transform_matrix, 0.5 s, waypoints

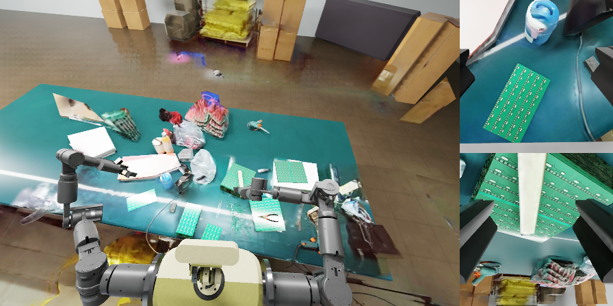R 545 -128 166, 60 12 -79, -19 98 0, 55. L 532 527 304, 36 -38 -85, -57 -81 13, 78. Camera -65 -49 1236, 64 1 -77, 5 -100 2
right matrix: -0.776 -0.193 0.601 0.545 -0.151 0.981 0.120 -0.128 -0.612 0.002 -0.791 0.166; gripper: 0.055
left matrix: 0.738 -0.570 0.361 0.532 -0.439 -0.812 -0.384 0.527 0.512 0.125 -0.850 0.304; gripper: 0.078

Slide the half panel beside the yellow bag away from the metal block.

right matrix: -0.782 -0.183 0.596 0.543 -0.145 0.983 0.112 -0.131 -0.607 0.002 -0.795 0.159; gripper: 0.056
left matrix: 0.538 -0.807 0.243 0.569 -0.698 -0.588 -0.409 0.474 0.473 0.051 -0.880 0.129
